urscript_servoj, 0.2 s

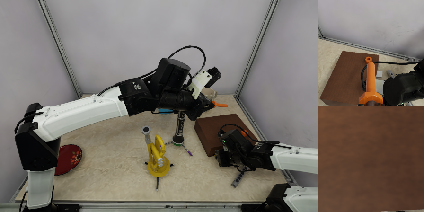R joints 40 64 24 -20 17 26, 220 -281 34, 55 8 -83, 15 -99 1, 45. L joints -70 115 122 -30 0 0, 208 -153 352, 32 -87 -38, -94 -35 0, 9. Camera -170 7 659, 77 0 -64, 0 -100 0
servoj([0.6941, 1.1140, 0.4113, -0.3490, 0.3033, 0.4554]) # right
rq_move(133) # right
servoj([-1.2130, 2.0067, 2.1321, -0.5164, 0.0033, 0.0062]) # left
rq_move(230) # left

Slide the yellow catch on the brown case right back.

servoj([0.6122, 1.0887, 0.3912, -0.3265, 0.2368, 0.3675]) # right
rq_move(131) # right
rq_move(248) # left
